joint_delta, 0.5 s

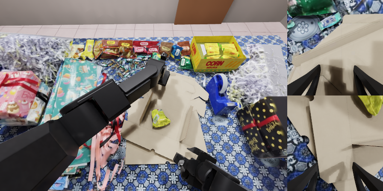R joints 26 38 41 -126 12 4 54, 257 -135 31, 47 23 -85, 82 -48 32, 59. L joints 39 1 -57 61 33 24 -65, 623 -49 22, 33 -14 -93, -40 -92 0, 60. Torso joints 31. Base. Camera 220 24 558, 50 0 -87, 0 -100 0

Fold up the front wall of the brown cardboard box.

R498498498499505496499501 L503498498494506497494499 B500500500
